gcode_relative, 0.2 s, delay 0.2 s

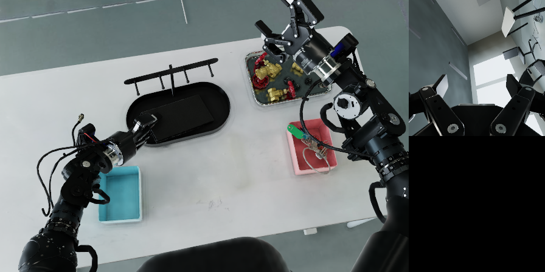R 596 -253 402, 85 51 12, -12 41 -90, 87. L 512 30 83, 55 -69 -47, 26 -40 88, 41. Camera 83 -16 1194, 31 -6 -95, -20 -98 0

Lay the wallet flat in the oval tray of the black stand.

T2 G91 G1 X7.5 Y0.4 Z-0.7 A0.1 B0.9 C3.1 S47.9
